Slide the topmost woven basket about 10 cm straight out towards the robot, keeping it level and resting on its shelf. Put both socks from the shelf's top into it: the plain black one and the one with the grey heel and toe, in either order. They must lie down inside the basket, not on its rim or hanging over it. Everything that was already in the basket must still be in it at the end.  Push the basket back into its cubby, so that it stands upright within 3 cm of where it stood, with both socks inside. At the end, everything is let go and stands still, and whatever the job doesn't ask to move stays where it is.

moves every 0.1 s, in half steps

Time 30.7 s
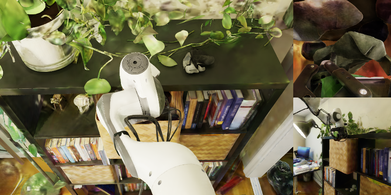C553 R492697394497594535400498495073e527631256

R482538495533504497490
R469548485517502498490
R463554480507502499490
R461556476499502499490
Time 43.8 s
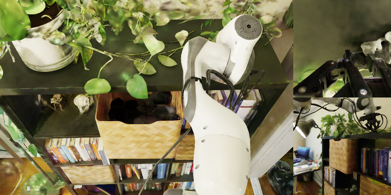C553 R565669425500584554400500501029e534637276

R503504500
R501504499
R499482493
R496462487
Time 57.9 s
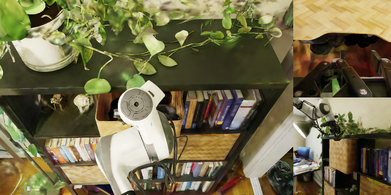C553 R495683368496586550400498495040e535633222

R545530401540504499460
R540556422530504497464
R533574442521504497473
R525574466514506498483
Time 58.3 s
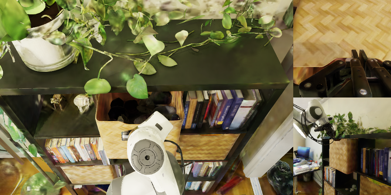C553 R498689357495579561400498495008e540640205

R519576491510506496491
R514576509507506496500
R510556532504506496500
R508536550504504496500
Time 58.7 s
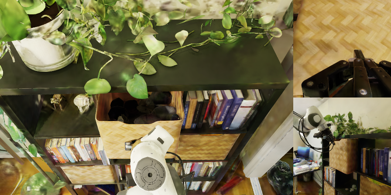C553 R500701355496578563400498495000e539641203

R505514561504504496500
R503506565503504497500
R502498569
R500492574
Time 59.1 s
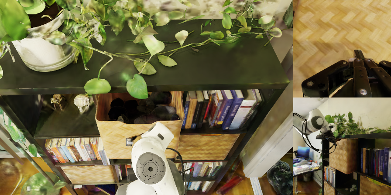C553 R500704361496577564400498496000e536637209

R499492585502504496500
R499492593
R499494599
R500496609
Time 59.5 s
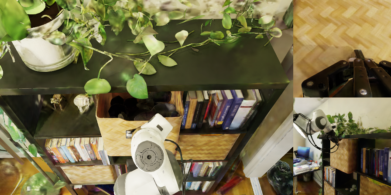C553 R500703367496577563400498496000e534635216

R500498617
R498498622
R497498603
R498498598
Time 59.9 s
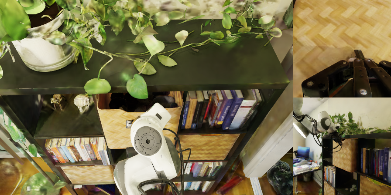C553 R500703377497578563400498497000e532632226

R498498592
R499498588
R500498579
R501498575
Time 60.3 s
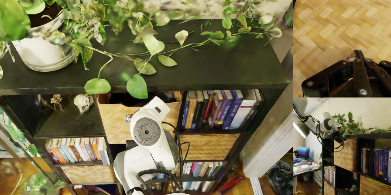C553 R500703383497578563400498497000e531631232

R500496571
R500498568
R500498568
R502498567
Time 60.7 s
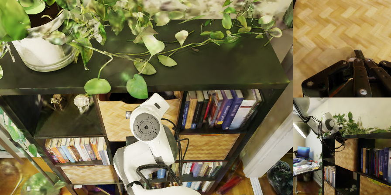C553 R499703386497578563400498497000e530630236

R502498567
R502498564
R502498558
R502496552
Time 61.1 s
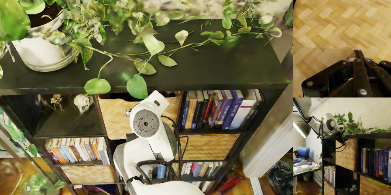C553 R499703389497578563400498498000e530630238

R502496547
R502496547
R503498544
R503498544
R503496544
R503496544
R503492527504500496540
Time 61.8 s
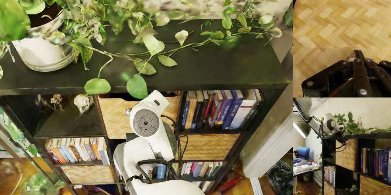C553 R499703389497578563400498498000e529630239

R504488510504500496540
R505480482504500496540
R503472453503500497540
R504474445503500497540
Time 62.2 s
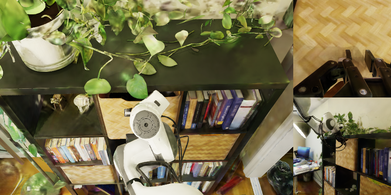C553 R500701387497577564400498497033e530630235

R504478434500500497540
R503482432499500496540
R501486436497500497540
R501488442497500497534
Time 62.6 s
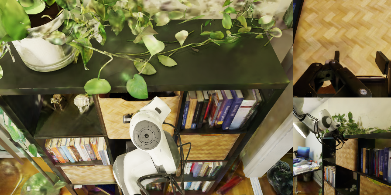C553 R500698379498576565400499497067e531632226

R500492453497500500525
R500494462497500500516
R500496467497500500508
R498498472
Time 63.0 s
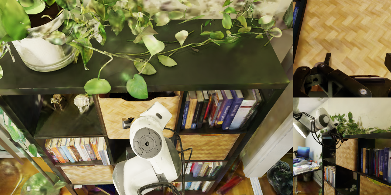C553 R500697374497576565400499497088e533633221

R500496473
R498496474
R498496474
R498496480
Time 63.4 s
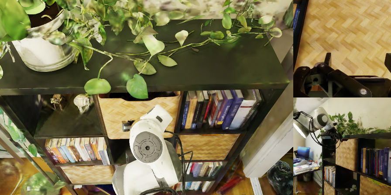C553 R500696371497576565400499497088e533634218

R498498486
R499500490
R499500493
R497500494
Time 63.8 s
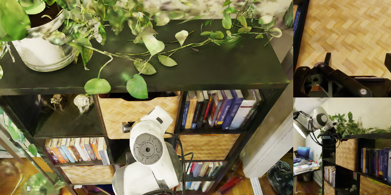C553 R501696370497576565400499497088e534635216

R497500497
hold
hold
hold
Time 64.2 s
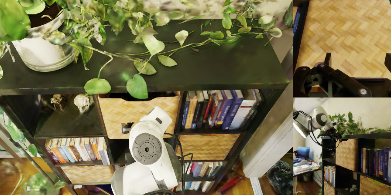C553 R500696370497577564400499497088e534635216

R501496504
R501496504
R503496503
R503496503
R503498503
hold
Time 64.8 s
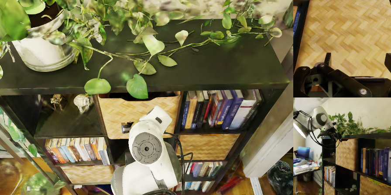C553 R500696370497577564400499497088e534635216

hold
hold
hold
hold
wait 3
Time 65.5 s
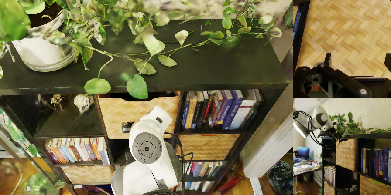C553 R500696370498577564400500497088e533635216

hold
hold
hold
hold
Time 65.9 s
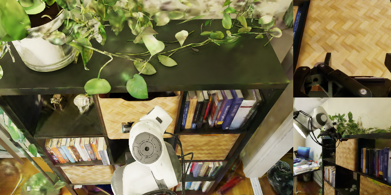C553 R500696370498577564400500497088e533635216

hold
hold
hold
hold
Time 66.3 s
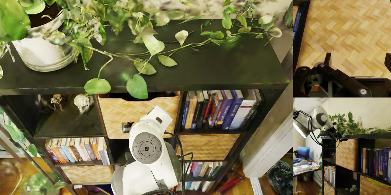C553 R500696370498577564400500497088e533635216

done
